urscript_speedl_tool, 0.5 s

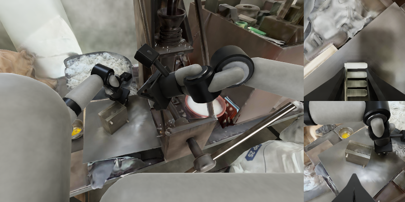R -33 290 311, -75 57 34, 41 0 91, 0. L -142 535 523, 18 92 36, 89 0 -46, 30. Base. Camera 640, 0 72 70, 100 1 0

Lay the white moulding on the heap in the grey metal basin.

speedl(in_tool([0.000, 0.000, 0.000, 0.00, 0.00, 0.00]), a=5) # right
rq_move(255) # right
speedl(in_tool([0.046, -0.005, -0.083, -0.01, -0.02, -0.03]), a=5) # left
rq_move(191) # left
set_base([0.000, 0.000, 0.000])
